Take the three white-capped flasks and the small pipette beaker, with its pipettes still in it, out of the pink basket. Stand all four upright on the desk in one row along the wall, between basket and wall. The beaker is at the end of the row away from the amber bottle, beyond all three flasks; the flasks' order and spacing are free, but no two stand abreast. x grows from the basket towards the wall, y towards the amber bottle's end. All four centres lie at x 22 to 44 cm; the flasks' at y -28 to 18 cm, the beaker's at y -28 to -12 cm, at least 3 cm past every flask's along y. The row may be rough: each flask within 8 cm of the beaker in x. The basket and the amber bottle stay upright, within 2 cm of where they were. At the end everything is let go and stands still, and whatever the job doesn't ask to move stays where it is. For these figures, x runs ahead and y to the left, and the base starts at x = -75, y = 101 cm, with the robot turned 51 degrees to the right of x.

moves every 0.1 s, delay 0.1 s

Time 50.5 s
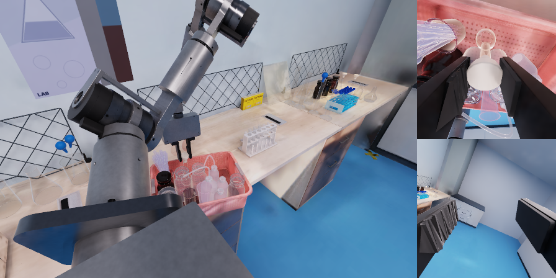C535 R612479157578488562551453428072e620509111 L473628397508598482589501545030e498499378 E555535

L500500500500500500493
L500500500500500500495
L500500500500500500495
L500494500500500500506
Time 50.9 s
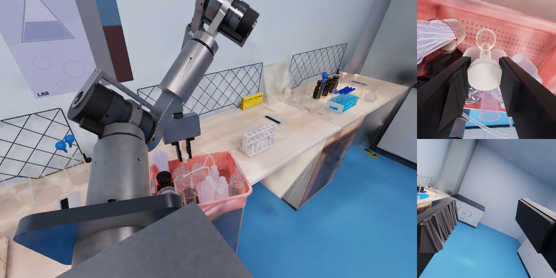C535 R612479157578488562551453428072e620509111 L473628397508598482589501545030e499499378 E555535

L500488500
L500485501
L500485501
L500485501
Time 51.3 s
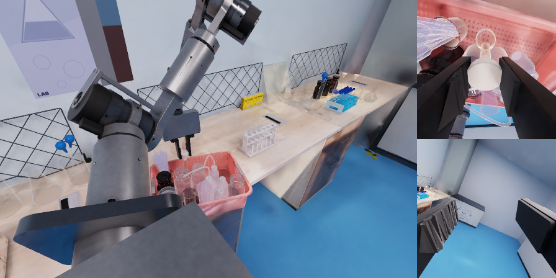C535 R612479157578488562551453428072e620509111 L473623397508598481589501545030e499497375 E555535

L500486501
L500487501e507499492
L500487500e507499492
L499486501
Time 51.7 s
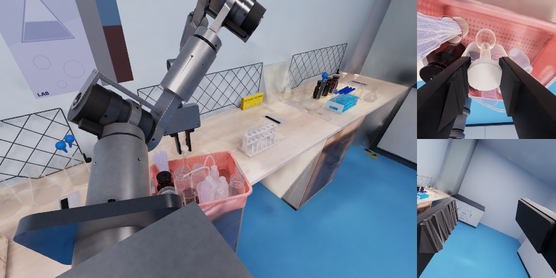C535 R612479157578488562551453428072e620509111 L473616397508598481589501545030e501495371 E555535

L500486501
L500486501
L500485501
L500485501
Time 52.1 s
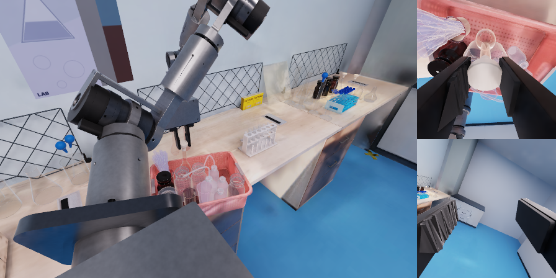C535 R612479157578488562551453428072e620509111 L473611397508598481589501545030e502493368 E555535

L500487501
L500487500e506500493
L500486500e507501493
L499486501
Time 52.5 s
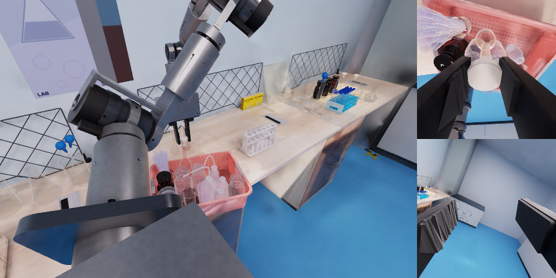C535 R612479157578488562551453428072e620509111 L473604397508598481589501545030e503492364 E555535

L500486501
L500486501
L500485501
L500487501
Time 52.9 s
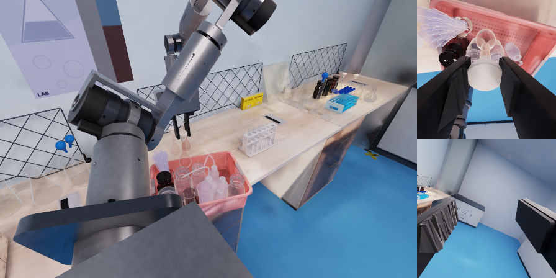C535 R612479157578488562551453428072e620509111 L473599397508598481589501545030e504491362 E555535

L500493501
L500498500
hold
hold
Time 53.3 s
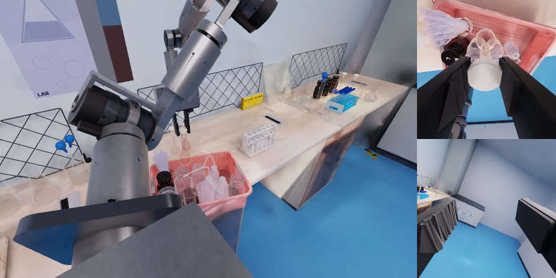C535 R612479157578488562551453428072e620509111 L474598397508598481589501545030e503490362 E555535

hold
L498499504e496499504
L494500514499501499500e487499514
L487501528e476500527
L480503539499501498500e466502535
L473506546e457506541
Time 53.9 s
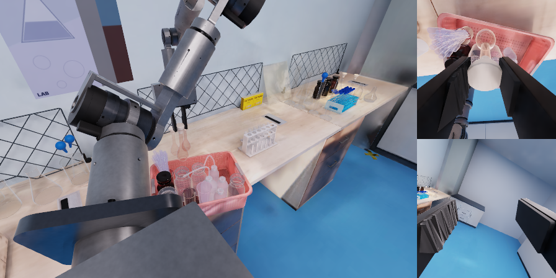C535 R612479157578488562551453428072e620509111 L467598411509598480590500544030e492491373 E555535

L466511549500501499500e451512543
L461516549e449518542
L458520546e449524539
L458522540500498500500e452527533
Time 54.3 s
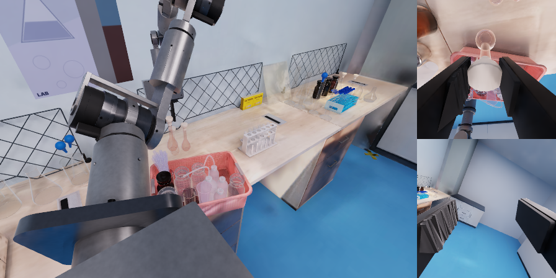C535 R612479157578488562551453428072e620509111 L449604431509598481590500543030e473498388 E555535

L462522531501497501500e460526525
L470519522e470521517
L482512512e482514510
L493505504e493506503
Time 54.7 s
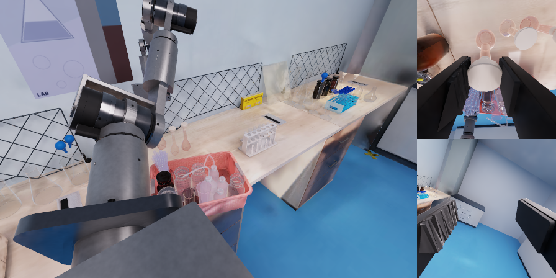C535 R612479157578488562551453428072e620509111 L439611439509598481589501545030e462505396 E555535

hold
hold
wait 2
L500506500
L500512500
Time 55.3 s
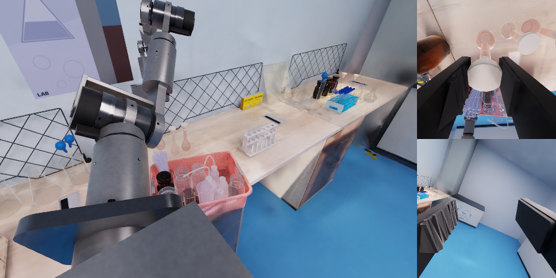C535 R612479157578488562551453428072e620509111 L439612440509598482589500545030e460506397 E555535

L500514500
L500514500
L500514500
L500514499
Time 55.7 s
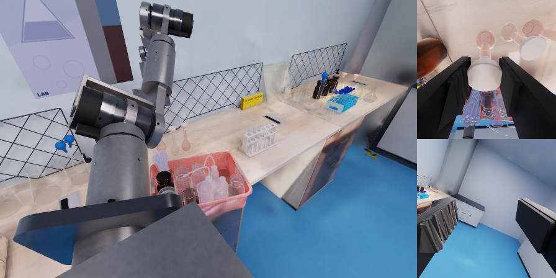C535 R612479157578488562551453428072e620509111 L439618440509598482589500545030e459508398 E555535

L500509499
L500509500
L500512500
L500514499
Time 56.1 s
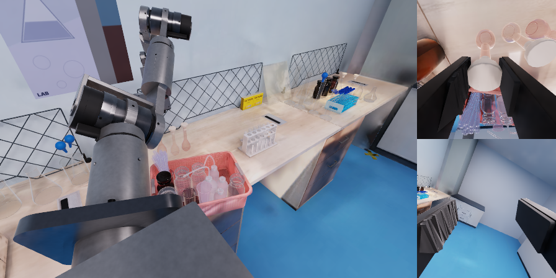C535 R612479157578488562551453428072e620509111 L439623440509598482589500545030e458511399 E555535

L500514499
L500511499
L500508500
L500506500
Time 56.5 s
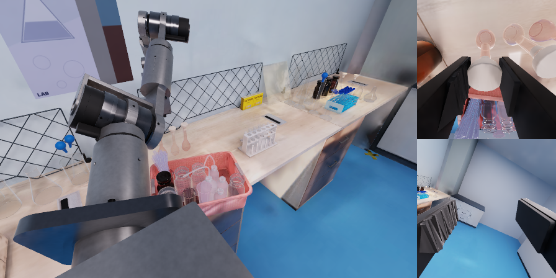C535 R612479157578488562551453428072e620509111 L439627439509598481589500545030e457513400 E555535

L500504499500499500527
L499501500500499500527
L499500500500500500508
hold
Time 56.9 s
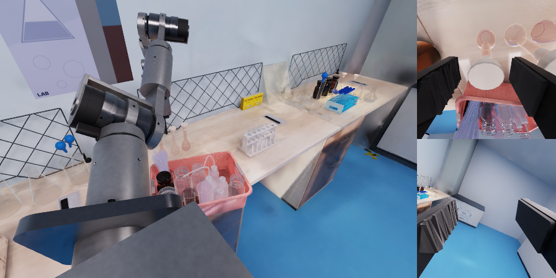C535 R612479157578488562551453428072e620509111 L439628440509598481589500545057e456513400 E555535

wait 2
L500494500500500500506
L500488500500500500506
L500486500
L500485500
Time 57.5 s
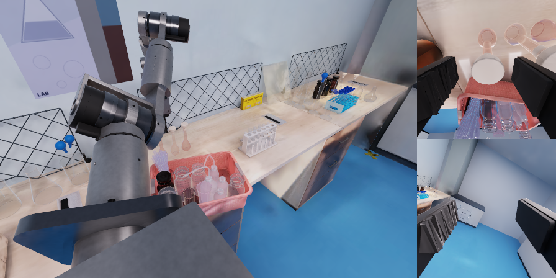C535 R612479157578488562551453428072e620509111 L439624439509598481589501545062e457511400 E555535

L500485500
L500486501500500500507
L500486501500500500507
L500486500
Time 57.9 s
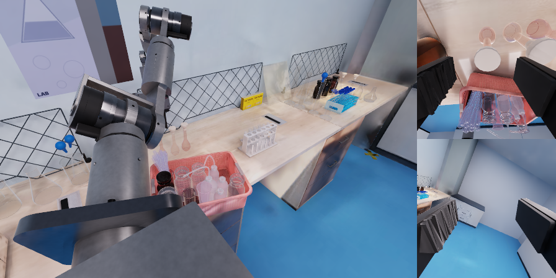C535 R612479157578488562551453428072e620509111 L439618439509598481589501546069e459509398 E555535

L500486500
L500486501
L500491501
L500497500
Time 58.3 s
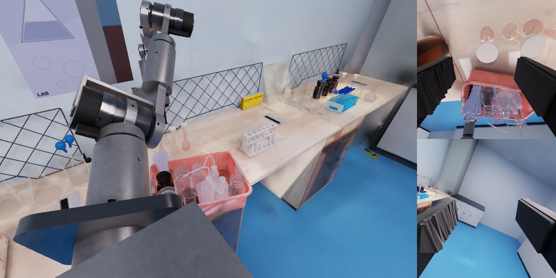C535 R612479157578488562551453428072e620509111 L439613439509598481589501545069e460507397 E555535

hold
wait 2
L504505491497502499500e501502501
L514515469490507497500e504507504
L522523445482511494500e505513507
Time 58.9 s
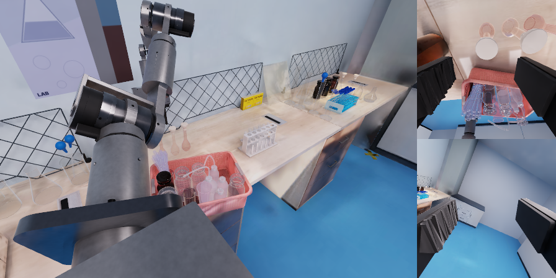C535 R612479157578488562551453428072e620509111 L442616433510596474591501541069e461509398 E555535

L524524432478512492500e505517509
L519518436479511492500e504517508
L511509457486507495500e503512505
L503503484495503498500e501504502
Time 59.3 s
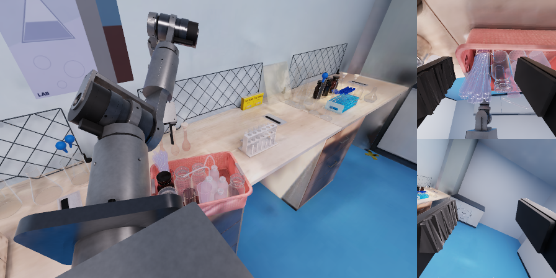C535 R612479157578488562551453428072e620509111 L450624409514583447596501526069e463514400 E555535

L500501497
hold
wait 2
L501504496
L502509493
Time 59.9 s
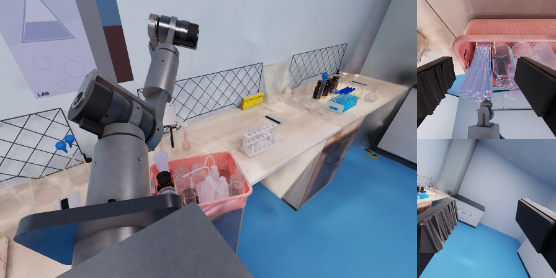C535 R612479157578488562551453428072e620509111 L450624408514583446597501526069e463514401 E555535

L502511492
L502511491
L502511491
L502511492
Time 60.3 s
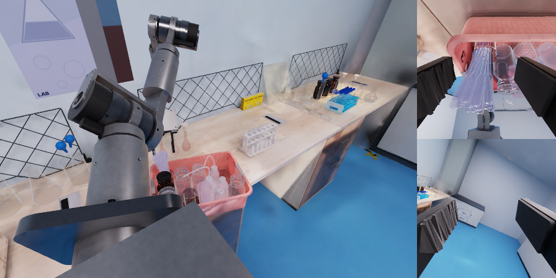C535 R612479157578488562551453428072e620509111 L451630404514583446597500525069e463515401 E555535

L502509492
L503510492
L503511492
L502511492
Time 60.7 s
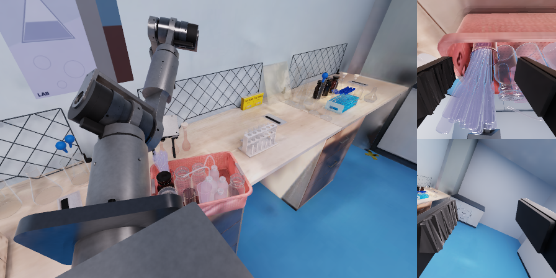C535 R612479157578488562551453428072e620509111 L452634401514583446597500525069e462516402 E555535

L502511492
L502511492
L502511492
L502510492
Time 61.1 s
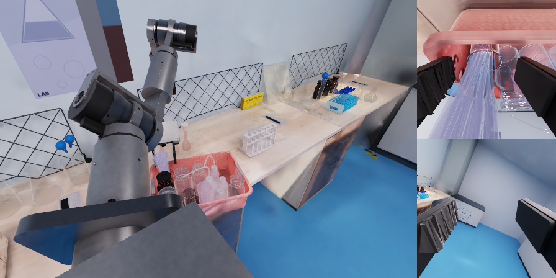C535 R612479157578488562551453428072e620509111 L453639398514583446597500525069e461518402 E555535

L502510492
L502511492
L502511492
L502511492
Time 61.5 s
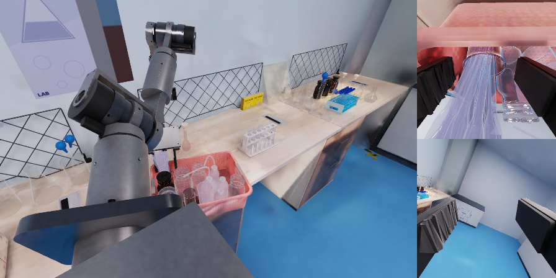C535 R612479157578488562551453428072e620509111 L454643395513583446597501525069e460519403 E555535

L502512492
L502512492
L502510493
L501505496499499500495
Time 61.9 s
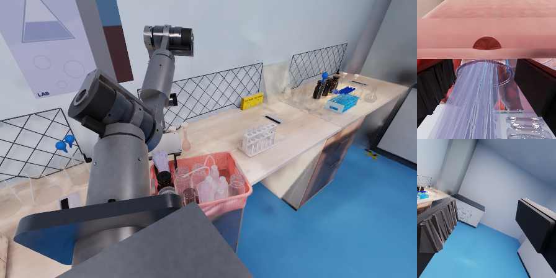C535 R612479157578488562551453428072e620509111 L455648392513583446597501525069e458521404 E555535

L500501499499499501495
L500500500500500500491
L500500500500500500491
L500500500500500500491
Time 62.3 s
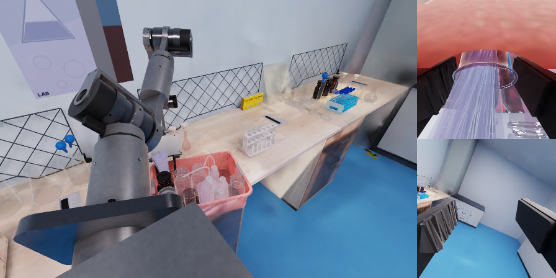C535 R612479157578488562551453428072e620509111 L454649391513583446597501526059e458522404 E555535

L500500500500500500491
L501500500500500500491
L500499500500500500491
L500499500500500500491
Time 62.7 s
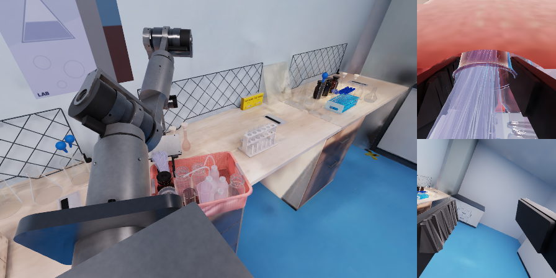C535 R612479157578488562551453428072e620509111 L454649391514583446597501526048e458522404 E555535

L500500500500500500491
L500500500500500500495
L500500500500500500495
L500494500500500500495
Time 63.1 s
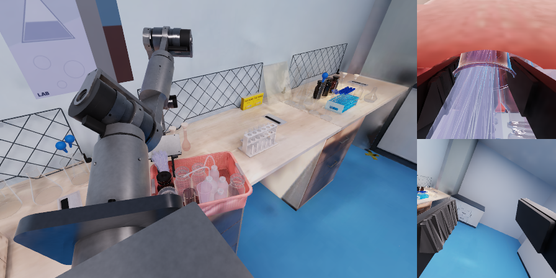C535 R612479157578488562551453428072e620509111 L454648391513583445597501526048e459521404 E555535

L500488500500500500505
L501486500
L500486500
L500485501
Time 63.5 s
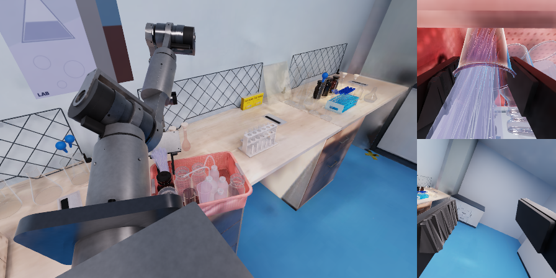C535 R612479157578488562551453428072e620509111 L454643391513583446597501526048e461518403 E555535

L500485501
L500486500
L500491500
L500491501
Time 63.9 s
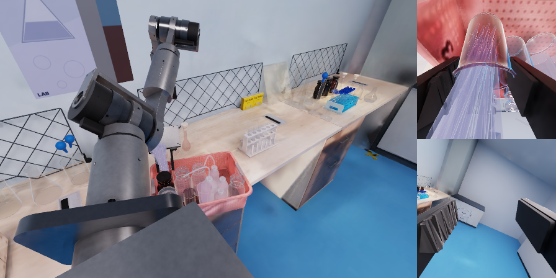C535 R612479157578488562551453428072e620509111 L454637391513583446597502526048e464514401 E555535

L500487501
L501486500
L501486500
L500486501
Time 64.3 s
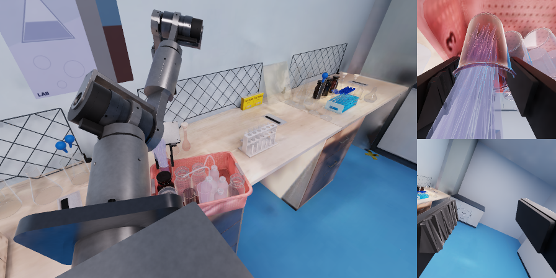C535 R612479157578488562551453428072e620509111 L454632391513583445597502526048e467511399 E555535

L500486501
L500486500
L500490500
L500490500
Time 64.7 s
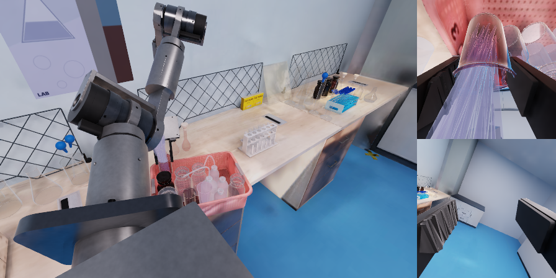C535 R612479157578488562551453428072e620509111 L454626391513583446597502526048e469508397 E555535

L500488500
L500486501
L500486501
L500486501
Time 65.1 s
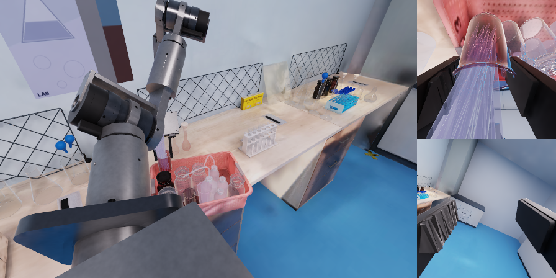C535 R612479157578488562551453428072e620509111 L454621391513583445597502526048e471505395 E555535

L500486500
L500486500
L500491500
L500497501
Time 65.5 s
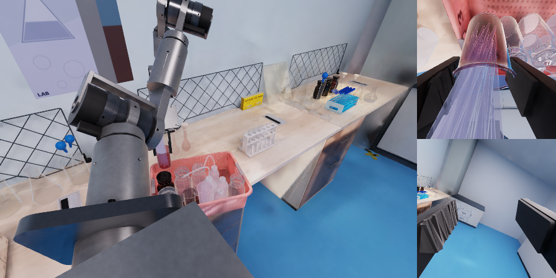C535 R612479157578488562551453428072e620509111 L454616391513583446597502526048e473503393 E555535

hold
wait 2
L502500504501498500500e501501500
L508503516502492502500e503506503
L515506532503484504500e506513507
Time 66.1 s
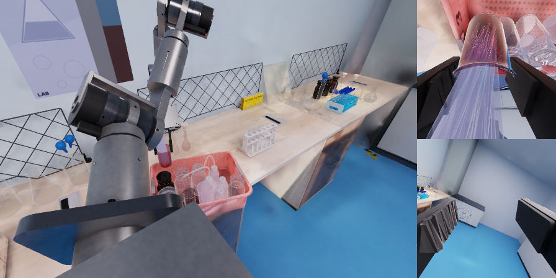C535 R612479157578488562551453428072e620509111 L457617396517584449594503535048e474505394 E555535

L522508546503478504500e507520510
L527508554503475503500e506525512
L530508558503474501500e505527512
L531506558502475499500e503529512
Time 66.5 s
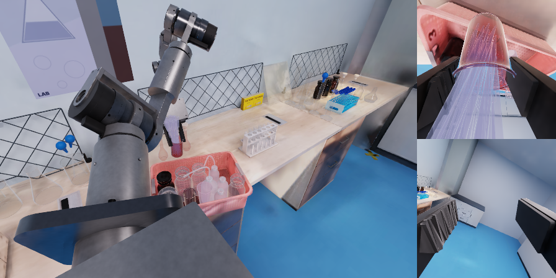C535 R612479157578488562550453428072e620509111 L470620420532587461574503567048e476514398 E555535

L530503553500477498500e500529511
L528500546499480497500e498526510
L525498536499484496500e497522508
L518498525498489496500e497517506
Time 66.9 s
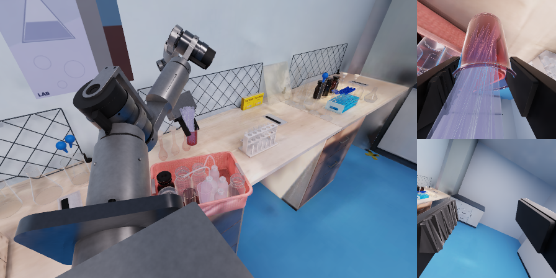C535 R612479157578488562550453428072e620509111 L483620438546584471553501585048e476524402 E555535

L510499514499494498500e497511504
L502500505e499503501
hold
hold
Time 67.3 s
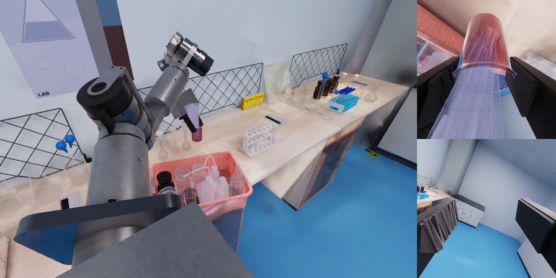C535 R612479157578488562550453428072e620509111 L484620440548583472550500587048e475527403 E555535

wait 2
L501501503500499500500e499501500
L505505510500495501500e500502500
L509510518501489503500e502503500
L512514526502485504500e504504500
L516517532502481503500e504506500
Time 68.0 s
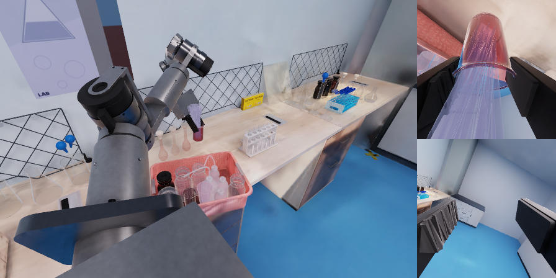C535 R612479157578488562550453428072e620509111 L487624447548586481535501593048e476528403 E555535

L518518536502477502500e505507501
L518518539502475502500e505507500
L518517541502473501500e505508500
L518515540501472499500e505509500
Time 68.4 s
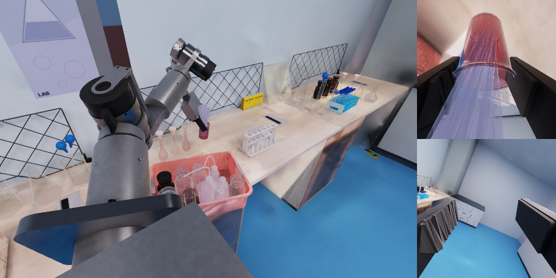C535 R612479157578488562550453428072e620509111 L495632465548588503497498600048e478531404 E555535

L516513537501473497500e505509500
L514511534501475496500e504509500
L512509529500477496500e503508500
L509507523500481496500e503506500
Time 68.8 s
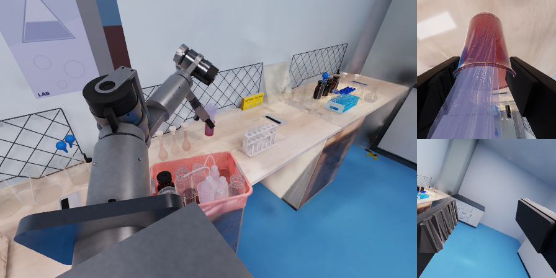C535 R612479157578488562550453428072e620509111 L500637480547585523459499591048e479535404 E555535

L507504516500486496500e502505500
L503502509500492498500e501503500
L501501503e500501500
hold
